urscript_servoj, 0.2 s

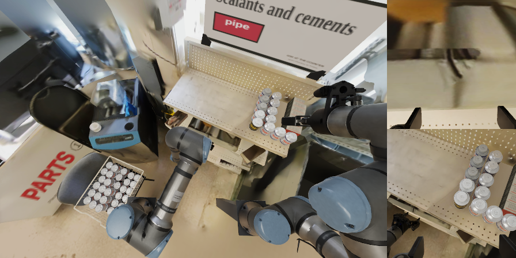R joints -71 -53 -113 -78 82 15, 368 -359 409, 47 1 -88, 2 -100 0, 88. L joints -116 -171 -105 51 91 -1, 520 -89 -279, 64 -29 -71, -41 -91 1, 88. Camera 120 2 874, 41 2 -91, 3 -100 -1
servoj([-1.2456, -0.9203, -1.9643, -1.3613, 1.4310, 0.2657]) # right
rq_move(0) # right
servoj([-2.0180, -2.9812, -1.8341, 0.8825, 1.5851, -0.0229]) # left
rq_move(0) # left

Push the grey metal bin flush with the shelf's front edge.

servoj([-2.0158, -2.9728, -1.7833, 0.8279, 1.5828, -0.0203]) # left
